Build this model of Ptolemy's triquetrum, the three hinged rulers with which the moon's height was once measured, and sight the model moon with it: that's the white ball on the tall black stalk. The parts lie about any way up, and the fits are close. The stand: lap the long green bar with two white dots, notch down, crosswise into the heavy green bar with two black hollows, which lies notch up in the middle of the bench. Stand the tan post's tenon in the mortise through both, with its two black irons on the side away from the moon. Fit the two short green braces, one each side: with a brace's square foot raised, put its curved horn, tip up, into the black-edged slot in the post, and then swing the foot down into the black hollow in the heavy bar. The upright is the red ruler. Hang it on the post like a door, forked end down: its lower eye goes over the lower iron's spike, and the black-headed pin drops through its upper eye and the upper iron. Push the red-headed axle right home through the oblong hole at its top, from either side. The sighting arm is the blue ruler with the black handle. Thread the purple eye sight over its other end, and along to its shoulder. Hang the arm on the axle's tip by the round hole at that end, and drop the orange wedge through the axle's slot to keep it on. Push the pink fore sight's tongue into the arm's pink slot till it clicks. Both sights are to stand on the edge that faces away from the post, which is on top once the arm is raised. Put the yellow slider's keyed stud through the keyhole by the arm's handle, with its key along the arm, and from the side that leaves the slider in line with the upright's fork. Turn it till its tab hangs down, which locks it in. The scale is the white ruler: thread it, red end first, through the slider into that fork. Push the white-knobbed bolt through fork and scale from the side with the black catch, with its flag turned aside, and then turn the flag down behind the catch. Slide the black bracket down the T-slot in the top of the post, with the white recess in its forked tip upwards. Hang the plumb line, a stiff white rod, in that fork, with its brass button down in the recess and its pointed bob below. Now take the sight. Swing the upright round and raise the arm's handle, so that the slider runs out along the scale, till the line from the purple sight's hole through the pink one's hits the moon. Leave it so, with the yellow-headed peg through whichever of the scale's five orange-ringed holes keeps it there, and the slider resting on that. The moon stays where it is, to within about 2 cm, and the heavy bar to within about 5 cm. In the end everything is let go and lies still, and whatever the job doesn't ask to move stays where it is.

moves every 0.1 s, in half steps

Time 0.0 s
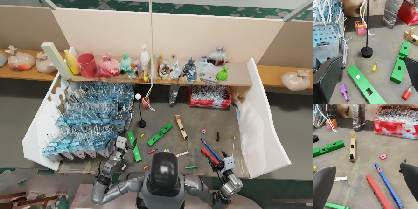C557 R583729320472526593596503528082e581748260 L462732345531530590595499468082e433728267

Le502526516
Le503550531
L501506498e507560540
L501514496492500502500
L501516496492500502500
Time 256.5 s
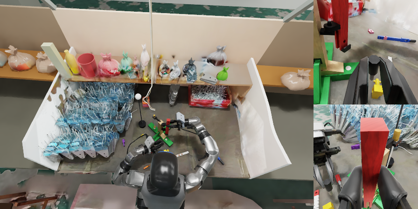C557 R515730363403525503504502600016e574716318 L513752343588518544547482414014e448757293

R504504493506500506490
R503504492506498502490
R502506494508500498490
R499508497507500493490
R497510498502500489490
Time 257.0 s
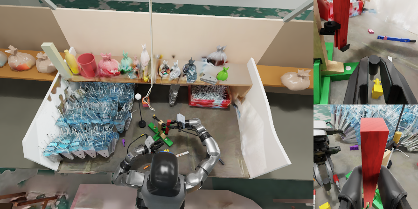C557 R515730362403524504503496600016e576716317 L513752343588518544547482414014e448757293

R496510502498500489490
R495512504495500489490
R497514505493500493490
R498516503492500494490
R502514501494500501490
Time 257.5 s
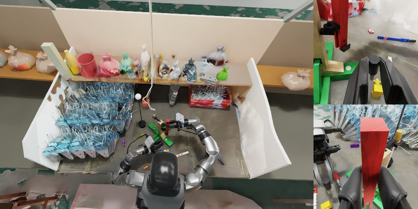C557 R515730363404528503503498600016e575715318 L513752343588518544547482414014e448757293

R504514498498500503490
R504514498
R501514498
R500512500
R500512500
R502512501
R500514500
R500514500
R500512500
R502512501
R500514500
R500514500
R500512500
R500512500
R500514500
R500512500
R500512500
R500512500
R500514500
R500514500
R500512500
R500512500
R500512500
R500512500
R500514500
R500512500497500498522
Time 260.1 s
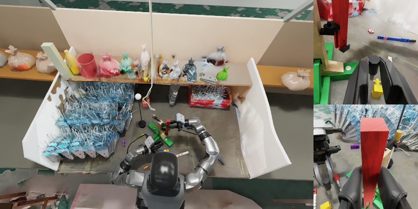C557 R515730363403525503502498600016e575716317 L513752343588518544547482414014e448757293

R500512500497502498522
R501510498497500498517
hold
hold
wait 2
R511496498 L501490506501504498490
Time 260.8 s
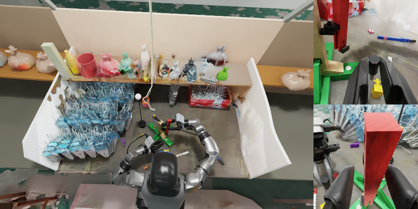C557 R515732363404526503503500600037e575716317 L513751343588518544547482413014e448756294

R520490499502500501500 L501480510503508499490
R536482500 L500454522506514502490
R545476501504500501500 L499434531508518503490
R536476500 L495404540508524506490
R523478501505500503500 L494388546507526507490
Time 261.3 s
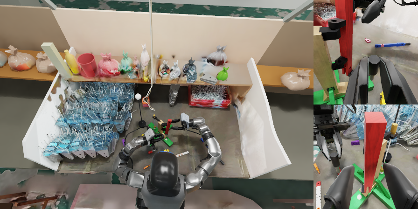C557 R522730362404527503503499600037e577715316 L514739349592517534536491407014e447750306

R512486501 L492384548504522508490
R506488502 L494392546502518508490
R502490501 L497414544499510509490
R502492501 L500430548497504508490
R502492501 L507460548497500508490
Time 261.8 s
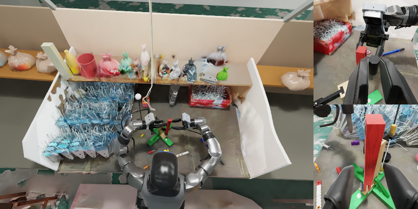C557 R523729362404527503503498600037e577715315 L514713358595521521522499402014e450728324

R502492501 L510480547498498506490
R502492501 L508506534
R502492501 L505520522
R502492501 L502520511
R502492501 L501514506
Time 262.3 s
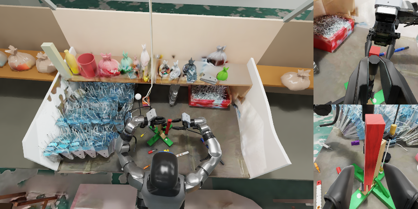C557 R523729362404527503503498600037e577715315 L516716364595524522523498403014e453726326

R502492501
R500494500 L501496503
R499496502 L501492503
L501492503
L501492503
L499492502
L499492502
L499492502
L499492502
L499492502
L499494502
L499494502
L499494502
L501494503
L501494503
L499494502
L499494502
L499494502
L499494502
L499494502
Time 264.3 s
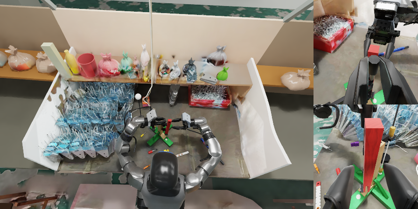C557 R523728363403526504503498600037e577715315 L516716364595524521522499403014e453727326

L499494502
L501496503
hold
hold
hold
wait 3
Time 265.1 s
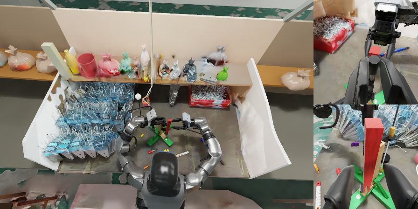C557 R523728363403526504503498600037e577715315 L516716364595523522523499403014e453726326

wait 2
L503500502501498506490
L508500503501496510490
L507504504498496511490
L507508504496496509490
L504506505498498506490
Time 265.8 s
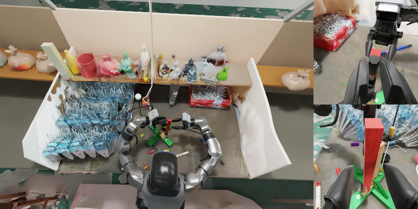C557 R523728363403526504503498600037e577715315 L517715365593528523524501403014e454724327

L501504503
L499504502
hold
hold
L498506499498498499490
L498510499
